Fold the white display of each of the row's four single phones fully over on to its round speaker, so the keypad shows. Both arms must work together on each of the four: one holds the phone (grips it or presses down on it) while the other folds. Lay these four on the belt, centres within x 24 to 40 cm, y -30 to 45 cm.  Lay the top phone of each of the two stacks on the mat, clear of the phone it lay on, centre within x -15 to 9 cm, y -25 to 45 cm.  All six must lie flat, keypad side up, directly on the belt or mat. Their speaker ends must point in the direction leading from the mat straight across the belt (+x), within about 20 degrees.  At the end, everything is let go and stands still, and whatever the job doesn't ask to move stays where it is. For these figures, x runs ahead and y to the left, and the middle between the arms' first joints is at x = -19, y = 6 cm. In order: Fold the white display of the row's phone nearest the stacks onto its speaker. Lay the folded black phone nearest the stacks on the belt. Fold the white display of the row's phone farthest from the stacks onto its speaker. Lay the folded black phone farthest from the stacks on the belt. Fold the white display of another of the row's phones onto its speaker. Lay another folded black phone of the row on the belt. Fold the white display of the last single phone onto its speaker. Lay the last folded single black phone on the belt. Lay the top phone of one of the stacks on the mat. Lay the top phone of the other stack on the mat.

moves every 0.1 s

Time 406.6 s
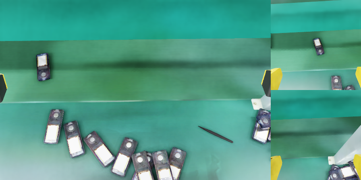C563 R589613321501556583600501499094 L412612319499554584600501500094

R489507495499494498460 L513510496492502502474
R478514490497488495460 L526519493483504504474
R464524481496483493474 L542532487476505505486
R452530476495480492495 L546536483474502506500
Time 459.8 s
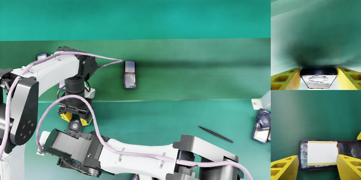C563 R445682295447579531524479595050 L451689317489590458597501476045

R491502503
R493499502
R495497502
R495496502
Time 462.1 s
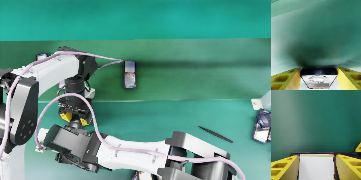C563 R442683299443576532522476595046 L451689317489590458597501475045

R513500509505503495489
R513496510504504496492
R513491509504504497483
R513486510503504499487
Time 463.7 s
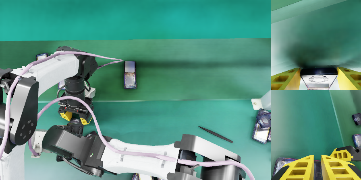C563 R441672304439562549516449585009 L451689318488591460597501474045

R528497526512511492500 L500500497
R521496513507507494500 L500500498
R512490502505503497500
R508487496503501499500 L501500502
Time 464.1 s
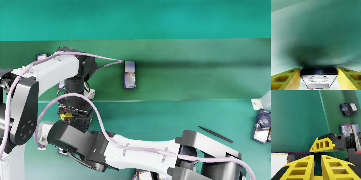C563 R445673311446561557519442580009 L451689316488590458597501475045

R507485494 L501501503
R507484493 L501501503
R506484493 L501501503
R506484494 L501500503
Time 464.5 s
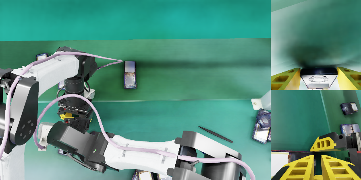C563 R446673310446562557518442580009 L451689316488590458597501476045

R506483496 L501501502
R506483496 L501501502
R506483496 L501501503
R505484497 L501500502
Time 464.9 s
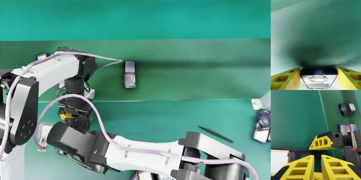C563 R446670309446561558518441579009 L451689316488590458597501476045

R503491498 L501500502
R502499499 L501500502
R503506499 L501500502
R502506500 L501500502
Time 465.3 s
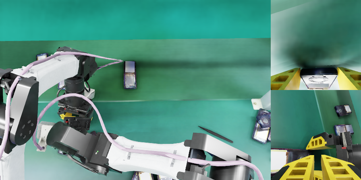C563 R447668309446560559519441578009 L451689317489590458597501476045

R500504500
R499502500
R499502500
R499502500
R499502500
R499502500
hold
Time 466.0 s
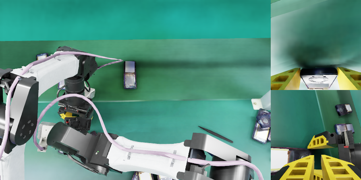C563 R447668309446561559519441578009 L451689317489590458597501476045

R505504491496500501540
R512506482492501501540
R519509470488501501523
R520503463486501503500
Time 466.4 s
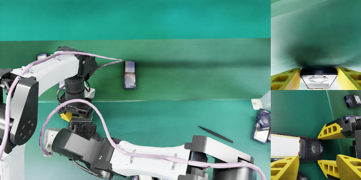C563 R452674304449566555518446582049 L451689317489590458597501476045

R508503466486501505500
R496509472485501506500
R485516486485502505500
R480521496484502502500
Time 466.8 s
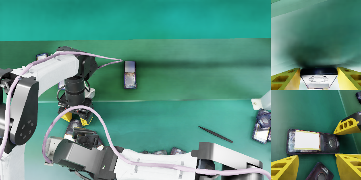C563 R451675296446569547522457588050 L451689317489590458597501476045

R477522502484501501500
R479522504483501500500
R487519504483501500500
R491516504483501500500
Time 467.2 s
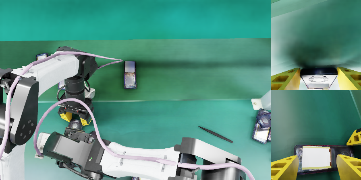C563 R444678297444574538524470592050 L451689317489590458597501476045

R496514501487501499500
R499512498491500498500
R500511498494499498500
R501510499496499498500
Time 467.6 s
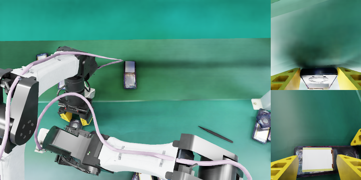C563 R444679297445576533525477594050 L451689317489590458597501476045

R499509500497500499500
R499509501497500499500
R499508501
R500505501
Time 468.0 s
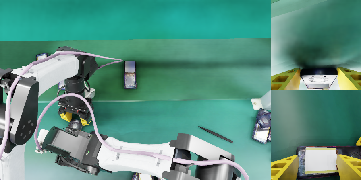C563 R444682297446578531524479595050 L451689317489590458597501476045

hold
R500498502
R500498502
hold
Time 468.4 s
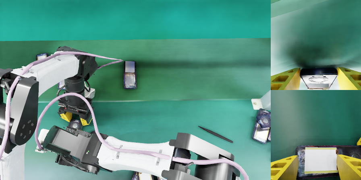C563 R444682297446578531524479595050 L451689317489590458597501476045

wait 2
R501507499500500498500
R502516499499500496500
R503519499499500496500
R504520498499500496500
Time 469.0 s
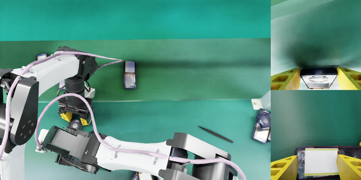C563 R443684297446579531524479595050 L451689317489590459597501475045

R505516503502500498500
R505515508505500500500
R506512511506500499500
R509509513507500497500
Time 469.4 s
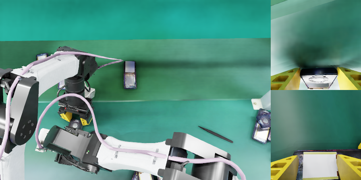C563 R442683299444576532525478594050 L451689317489590459597501475045

R511507512507500495494
R510504510507500495494
R510501508506500496489
R509498507506501496492 L499500497
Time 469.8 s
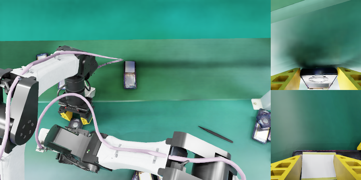C563 R443683299444576533522476594039 L451689318489591459597501475045

R509493506505501497483 L499501497
R509488507504502499487 L499501497
R511483510504502500483 L499501497
R512478514505503501489 L498501497
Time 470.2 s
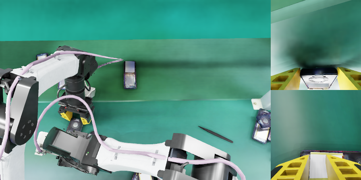C563 R442684296443577530520478595018 L451689318489591459597501476045

R513474521508503501489 L498500497
R515471528511504501494 L499500497
R517473534516505499500 L499500497
R519476540520506498500 L499500497
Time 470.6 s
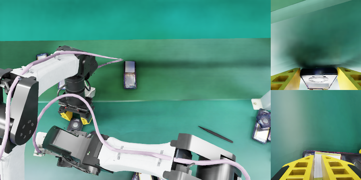C563 R442680296441575529516476596009 L451689318489591459597501476045

R520479545525507497500 L499500497
R521482548528508495500 L499500497
R522483550531510494500 L499500497
R523483551533511494500 L499500496
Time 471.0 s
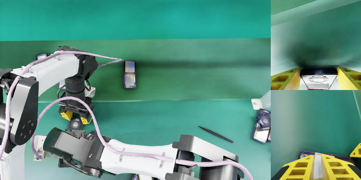C563 R441678296439571535510463593009 L451689318489591460597501475045

R523482550530513495500 L499500496
R523479550526514497500 L499500496
R523477548521515498500 L499500496
R524476546518516499500 L499500496
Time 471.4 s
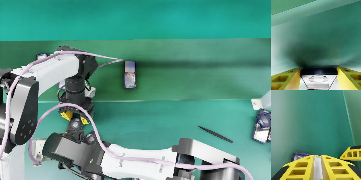C563 R441675299439565544510451587009 L451689318489591460597501475045

R524479542515515499500 L499500496
R523485533511512497500 L499500496
R520491519507508496500 L499500496
R515494506504504496500 L500500498
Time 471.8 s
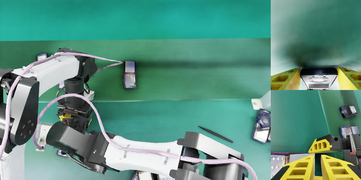C563 R445671309445561557519443580009 L450689314487588455597501475045

R510493499503502498500 L503500508504500499490
R507492497503500499500 L505500514506500498490
R506491497 L505500514506500498490
R505490497 L505500514506500498490
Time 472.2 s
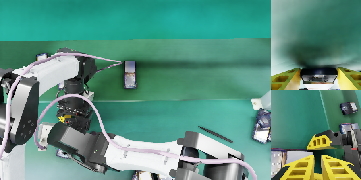C563 R446673310446562557519443580009 L450689315487588455597501476045

R504489497 L504501511505500498490
R502487498 L502501507504500499490
R500487498 L501500503
R499491499 L500500502
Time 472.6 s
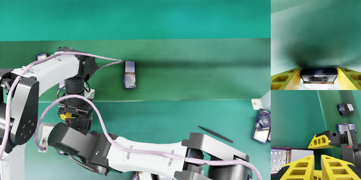C563 R447670309446560558519441579009 L451689317488590458597501476045

R500498500 L500500502
R500503500 L500500502
R500503500 L501500502
hold
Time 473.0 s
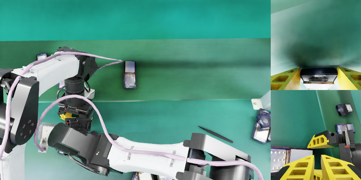C563 R447669309446560559519441578009 L451689317488590458597501476045

hold
hold
hold
R499502500
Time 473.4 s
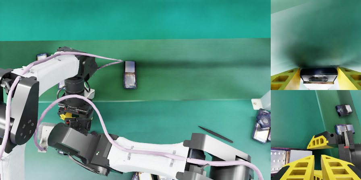C563 R447669309445560559519441578009 L451689317488590458597501476045

R500502500
R500502500
R506502496496501498500 L500485502505500499507
R511501491493502497500 L500470501508500498500
R517500487491503496500 L499456499511500497500
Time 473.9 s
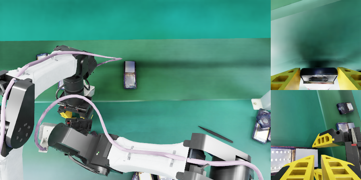C563 R448670308447562558519442579009 L452685319491593465597500477046

R515498488492502497500 L497462494506500498500
R521494482490502497500 L495473505505498499500
R527494477488503497500 L494486516503496501500
R529497475488503496500 L495491521502496501500
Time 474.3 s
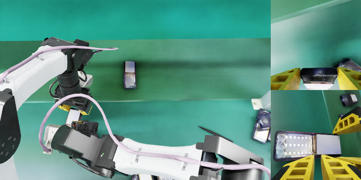C563 R454668304450567555520447583009 L453676324496597478598499478046

R530496473487503496540 L495490530504495501500
R531498473487503495540 L495493532503494501500
R534500473486503494524 L496495533502494502500
R536500472486503494500 L496496534503494502500
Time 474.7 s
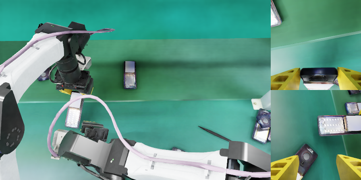C563 R462666298454574549521455587050 L454672338500599489599498484046

R537500471486503494500 L496496533503494502500
R537500471486503494500 L495496531503495502500
R535500472486503494500 L496496533503494502500
R533501473485504494500 L496497535504494502500
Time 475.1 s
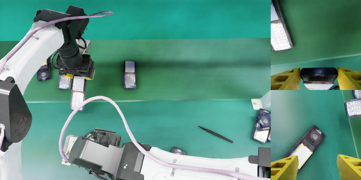C563 R471664291457580543522463590050 L455668351502600500599498489046

R531502475486504493500 L496499533504494502500
R530503476484504492500 L494499533505493502500
R530503476483504492500 L493498533507492502500
R524504481486503493500 L494505537510491502500
